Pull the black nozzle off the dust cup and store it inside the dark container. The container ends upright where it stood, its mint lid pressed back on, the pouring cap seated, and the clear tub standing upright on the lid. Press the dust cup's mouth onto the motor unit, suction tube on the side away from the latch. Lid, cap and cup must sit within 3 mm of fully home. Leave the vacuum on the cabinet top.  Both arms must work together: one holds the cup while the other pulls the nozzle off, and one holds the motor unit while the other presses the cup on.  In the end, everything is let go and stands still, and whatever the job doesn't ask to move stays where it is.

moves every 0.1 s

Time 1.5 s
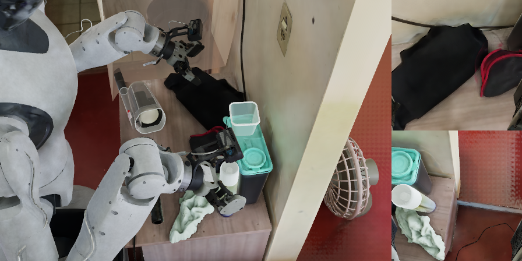C552 R524726391578558523527502404121e429736332 L509752508582558497498499400121e384747503

R491506507501495499500 L489506502500507500500
R483512515501489498500 L478512504500514500500
R475519519501486499500e469498485 L470518510501516501500
R473520520502485499500e468495484 L469519510501517501500
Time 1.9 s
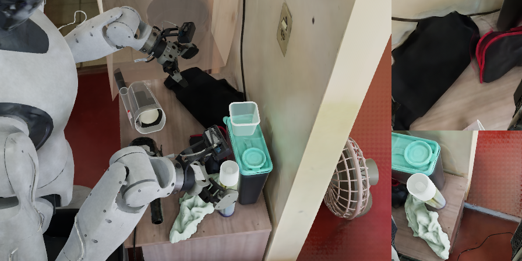C552 R517729398576554537542503409121e422736330 L500756508580557480477499403121e376745509

R482515510500490500500 L480514509501510501500
R482515510500491500500 L480514509500510501500
R479515517501487498500 L474514505500516500500
R483514512501491500500 L480513509501509501500
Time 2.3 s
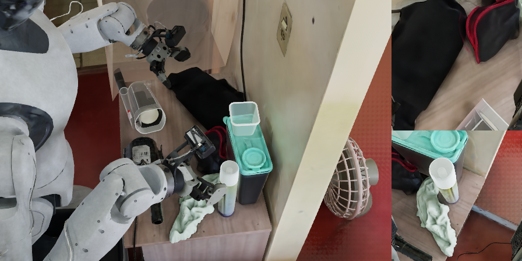C552 R510735403570552549556503417121e412735327 L492761510575557466459499409121e369741516

R483515511501491500500 L480513508501510501500
R478515517502487498500 L474515505500516501500
R482514512501491500500 L480514509500510502500e486481529
R487511507500494501500 L487509507500506501500e488480528
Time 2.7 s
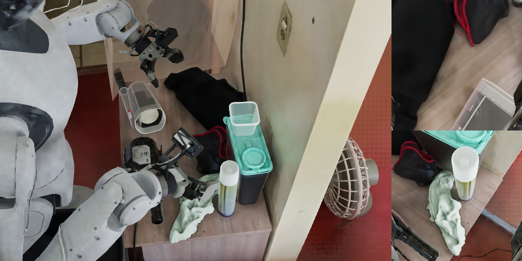C552 R503739409563550559567503426121e406734325 L484765512568557455445499416121e364735524

R488508509500493499500 L485509502501509501500
R486511510501492499500 L482512503501510501500
R486512510501492500500 L483511504500509500500e493481523
R486512510500492500500 L484511506500509501500e494477527
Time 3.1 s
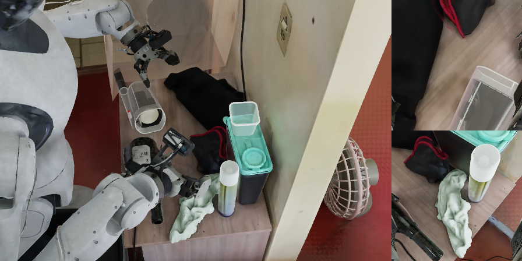C552 R498742413557548566575503434121e403733324 L478768513562557446434500425121e362729532

R486511510500492499500 L481513505501510502500
R486512510501492499500 L482512504501510501500
R485512510501492500500 L484510505500509501500e499475526
R480516515501488500500 L477514505500513501500e504456543
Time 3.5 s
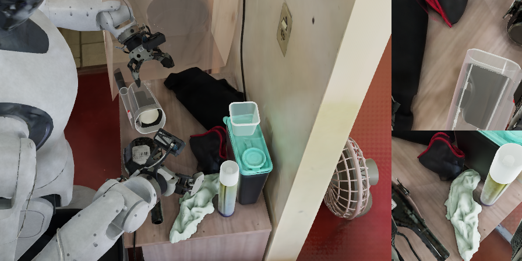C552 R493746418549546574583502444121e401732323 L472771514553556437424500435121e362721541

R477517517501486499500 L471519506501516501500
R484514511500491500500 L476518506502512503500
R487511509500493500500 L481513504501510502500e511475520
R487510511501492499500 L483510503501510501500e512477518
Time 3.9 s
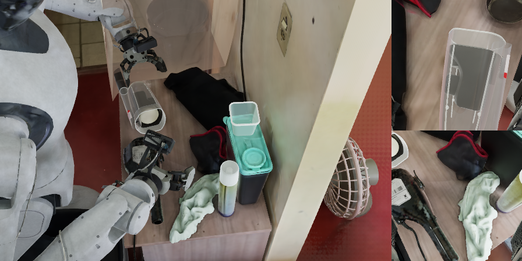C552 R486751423539544581590502456121e401731322 L463776516541557429414500450121e366708552

R488510510501493499500 L482512505501509502500
R490508507500494499500 L486509503500507501500
R494504505500496499500 L492505502500505500500e511483511
R496503504500497500500 L494504502501504500500e514479514
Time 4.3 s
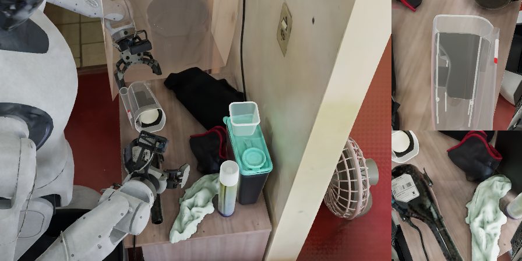C552 R482754426533544584593501463121e401731322 L459779517534558426409500458121e369703556

R495503504500497500500 L493505503501504501500
R495503504500497499500 L493505502500504501500
R496503503500497499500 L494504501500504500500e511488507
R496503503 L495503502500503500500e513484509
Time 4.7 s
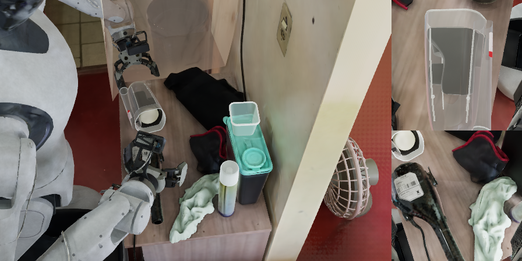C552 R480755427530543585594500466121e401731323 L456781517530558424407499463121e373699559

R496503503500498500500 L493504502501504501500
R497502503 L496503501
R499501502
Le505493503
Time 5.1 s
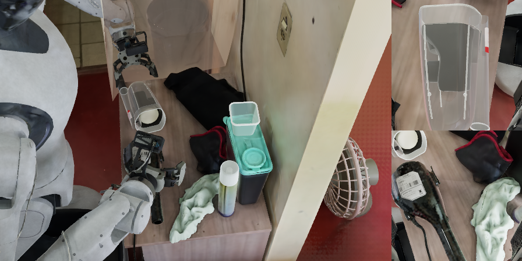C552 R479756428529543585595500468121e402732323 L455782517528558424406499465121e375696560

Le505493503
hold
hold
hold
hold
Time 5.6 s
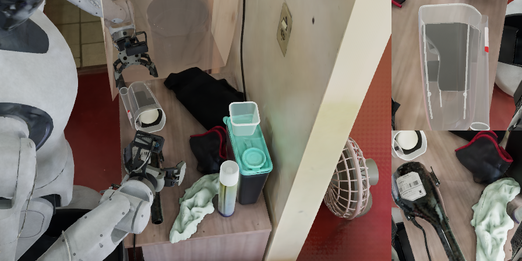C552 R480755428529543585595500468121e402732323 L455782517528559424406499465121e376695561

R498505501503496500460 L496510509504500502500
R495509502505493499460 L493520517509500503500
R495514502504492500460 L491528522512500504500
R494514503505492500479 L491529522513500505500e507495503
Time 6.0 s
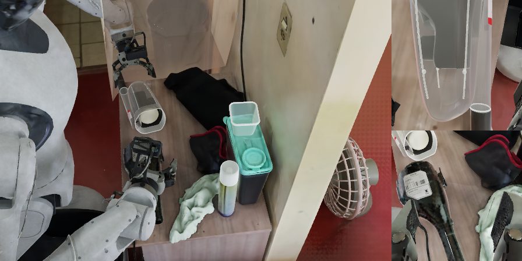C552 R478758429522538590597501476079e402732323 L453788523525567430406499465121e376695561

R496511502504494500491 L493523517510499504500e508494503
R495513502505493500500 L495525512511500504500
R493514504507490500500e516499498 L496531509513500505500
R494518504507490500500e521498497 L499529500512500505500
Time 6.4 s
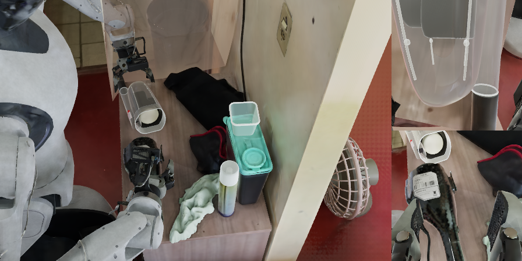C552 R475764431509528595599502490070e406734324 L450802530520582446407499464121e378698561

R493520502505489499500 L502525495510500504500
R493519503506489500500 L503517492506500502500e507509498
R494517504507489500500e521505506 L502513493504500501500e508503500
R495514504506491500500e524500503 L501506498503501501460
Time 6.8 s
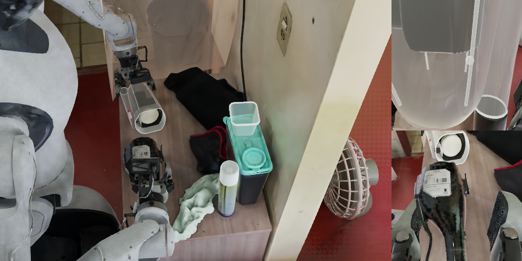C552 R471770432496520598600501504070e412735326 L450808529518587454407500464121e379702560

R495514501504492500500 L501502498501500500460
R497511501503494500500 L501500498500500500460
R498509503503495500500e518497501 L500500498500500500460
R499504502502497500500e518492495 L500493495501501500460e505488505
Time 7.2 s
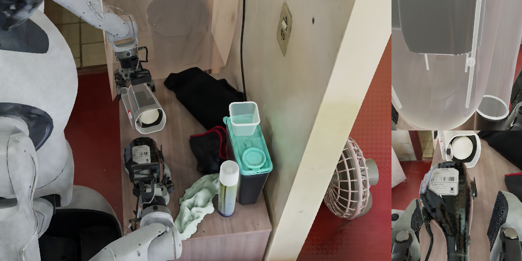C552 R469774434486514598599500514070e419735328 L451809528517587455407500464113e380701560

R500503498 L500487492502503499490e505482507
R501500498 L500488482504506499490
L501493475505507499490
Re513488492 L501495475504506498490
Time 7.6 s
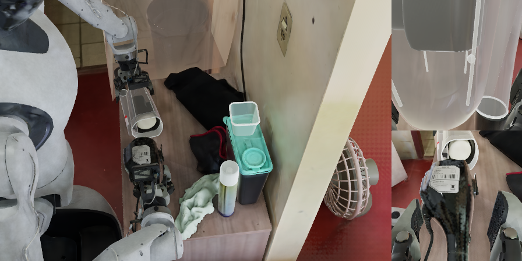C552 R469774433486514598599500514070e422734326 L450805522515590459404503471112e381698561

Re516486490 L502496480503505498490
R500502497 L500498484503504499490
L500499485502504499490
L500499487502503499490
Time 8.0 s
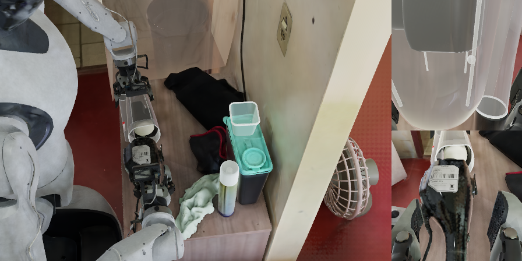C552 R470774433485514598599500515070e425731324 L451805516514591462403506477112e381699561

Re514487493 L501499490502502499490e505499501
Re516486492 L501499491501502500490e506498501
R500501497 L500499493501502500490
L500499493501502500490
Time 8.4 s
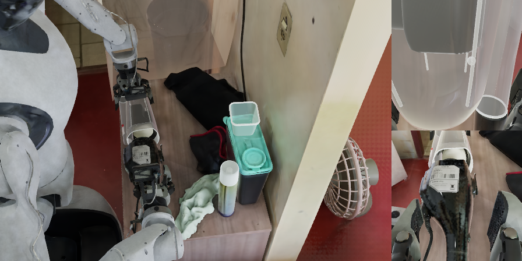C552 R470774433485514598599500515070e428728323 L451805513514592464402507479112e383700561

L500499492501502499490
Re511491496 L500499493501502499490
Re510491496 L500499496
L500500498
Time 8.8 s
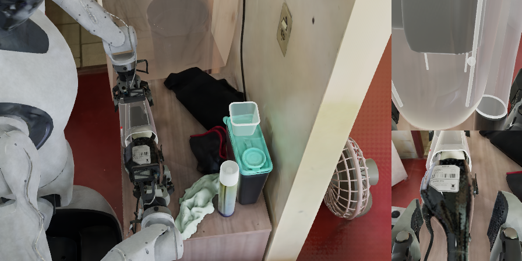C552 R469775433485515598599500515070e430726322 L451804511514593465402507481112e383700561

hold
hold
hold
hold
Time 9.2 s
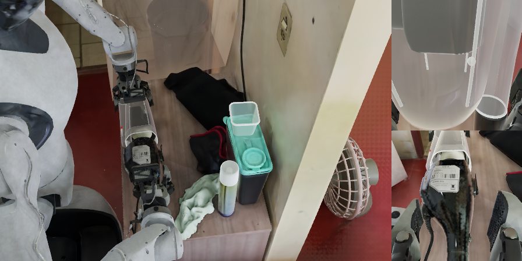C552 R469774433485514598599500515070e430726322 L451804511514593465402507481112e383700561

hold
hold
hold
R501508499494500499500
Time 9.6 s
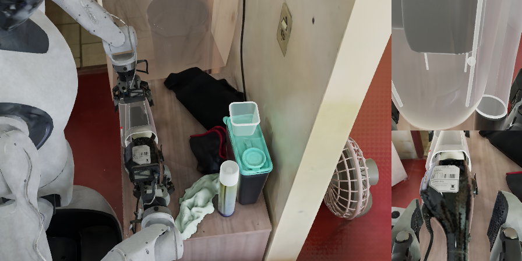C552 R470775433485516598599500515070e430726321 L451804511514592465402507481112e383700561

R501516497488500498500
R501520495484500497500
R501522494482500497500
R500522495482500497500e509491497
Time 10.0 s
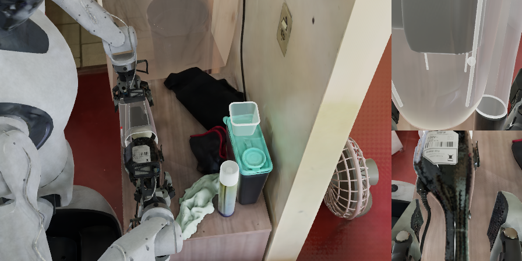C552 R470784431487539591599501514070e431724320 L451804511514592465402508481112e383700561

R500522496482500497500e511493499
R500523496481499497500
R500522499481499497500
R500521502482499497500
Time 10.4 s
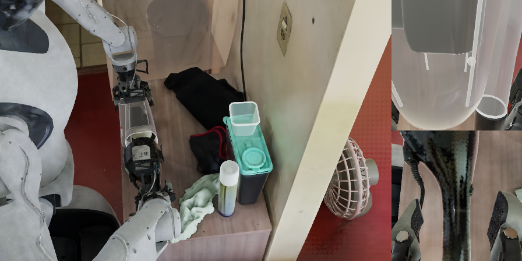C552 R470793428489561578599501514070e435723321 L451804511514592465402508481112e383700561

R499520504483499497500 Le505496502
R499518505485500497500 Le505496502
R498516506487499497500
R498512505490499498500
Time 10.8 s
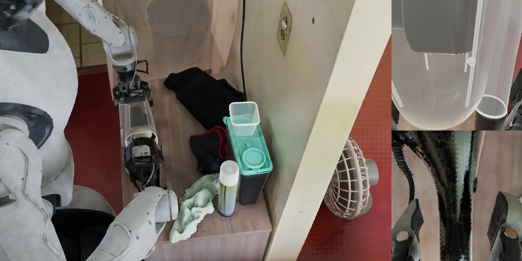C552 R470802429491579560599500514070e438727326 L451804511514593465402508482111e384699561

R499508505493500499500
R499504503496500500460
R499501503499499500460
R500500501500500500460
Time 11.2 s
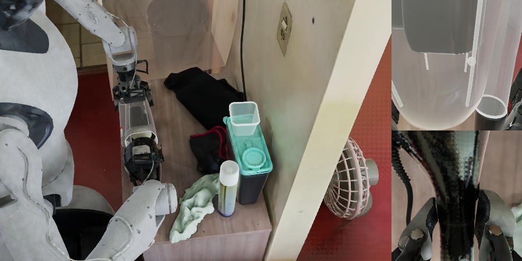C552 R470804429492582556599500514039e439728328 L451804511514593465402508482111e384699561

R500501501500500500461
R500501501500500500462
R500501501500500500463
R500501500500500500463
L501500494500500501490
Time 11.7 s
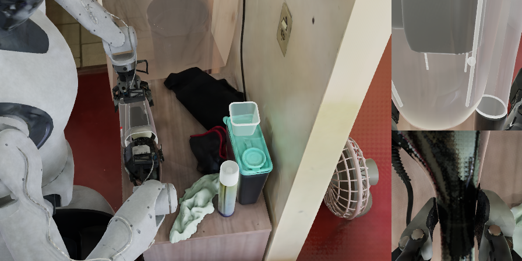C552 R470804430492582557599500514038e439728328 L451804511514593465402507481111e384700561

L501500489
L501500485500499502490
L501501484
R500500500 L501500485
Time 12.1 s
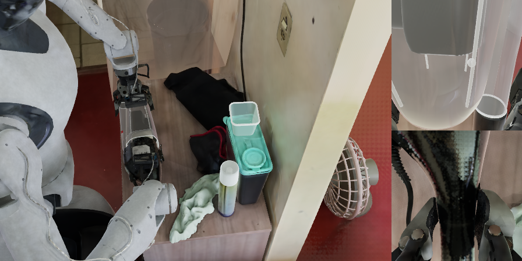C552 R470804430492582557599500514038e439728328 L451805506512593466402505480111e385703560

R500499500 L501500487
R500499501 L501500488
R500499502 L502499488e506503499
R499498504501500500490 L501499486498500500490e506503499
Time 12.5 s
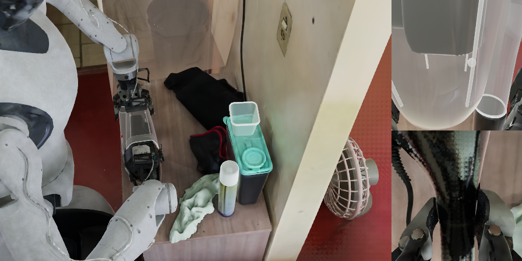C552 R470804430492582556599500514038e439728328 L451805502512593465402505480111e386705559

R498497506 L501499487
R497496507502499500490 L501499484497501500490
R497495509 L501498481496501500490
R497495510503499501490 L500498482496501500490
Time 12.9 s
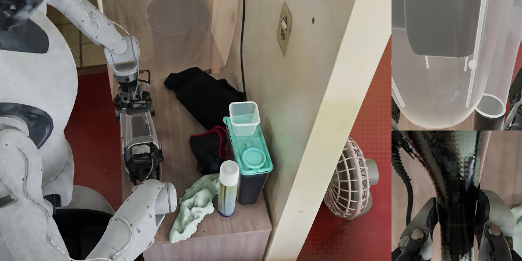C552 R470804430492582556599500515038e439728329 L452805500512593465402506480110e387706559

R496494511503499501490 L499498480496501500490
R495493512504499501490 L499498481495501500490
R495493512504499501490 L499498481494501500490
R495493512504500501490 L499498481493501500490
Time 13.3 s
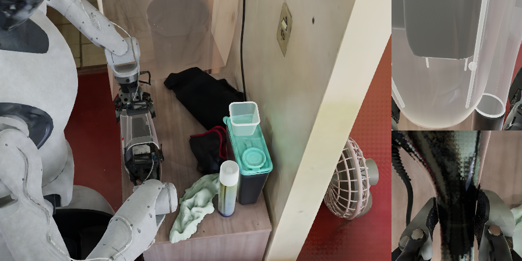C552 R470804430492582556599500515038e439728329 L453806500512593465402505479110e387707558

R495493512503500501490 L499499481493501500490
R495493511503499501490 L498497483495501500490
R496494510503499501490 L498495484496501500490e503499501
R497495507 L498495488497501500490
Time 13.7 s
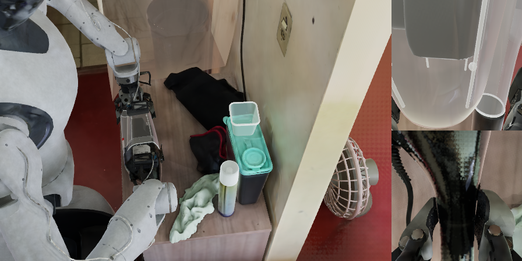C552 R470804430492582556599500514038e439728329 L453806500512593464402505479110e387707558

R498496504502500500490 L498496491
R498496504 L498496491498501500490
R499497502 L498497494
R500498501500500500490 L498498496
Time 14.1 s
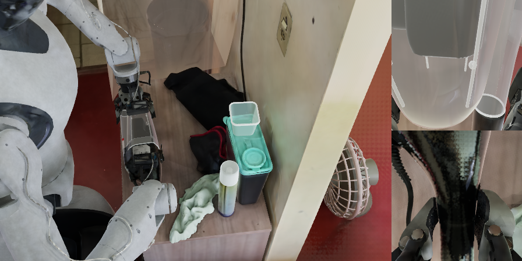C552 R470804430492582557599500514038e439728328 L453806499513592463402505479110e387706559

R500499499 L498499499500501500490
R501500498 L497500502
R503500496499501500490 L497501505
R502500496 L498501505
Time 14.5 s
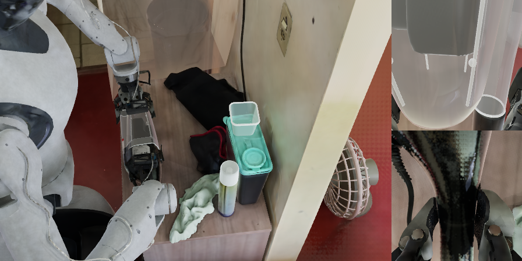C552 R470804429491582556599501514038e439728328 L453805499513592462402505480110e387706559

R503500497 L498502504
R503500497 L498502504
R503500497 L498502505
R503500497 L498502505
R503500497 L498502504
R503500497 L498502504
R503500497 L498502505
R503500497 L498502505
R502499499500500500490 L498502502
R501498502 L498502499
R502498501501500500525 L498502499501501501514
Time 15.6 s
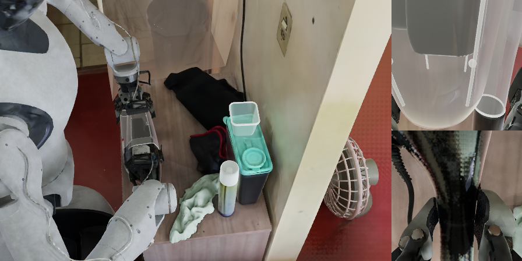C552 R469804430491582556599501514039e439728328 L453805499513592463402505480110e387706559

R502499501501500499525 L498501500500501501511
R502499500500500499522 L498501500500501501509
R500500499500500500506
hold
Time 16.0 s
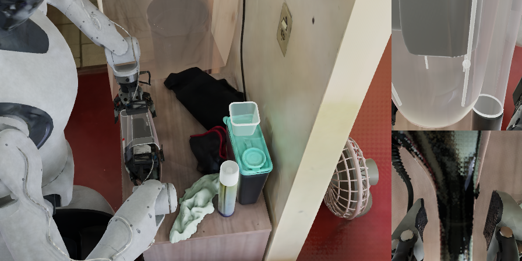C552 R470804430492582557599500514061e439728328 L452805499512592463402505480119e387706559

hold
hold
R500485501500500500540 L497492510497500500500
R499470502501500500540 L496483521494500499500
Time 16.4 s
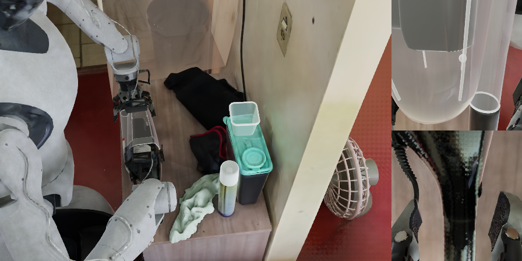C552 R469800430491582557599501514083e440727328 L452803500512590459402504481119e387703560

R501462506502500499540 L495481531494500499460
R501462507501500499528 L493483531494500499460
R500465508501500500516 L493485528494500499460
R498472518502500499506 L492490525493500499465
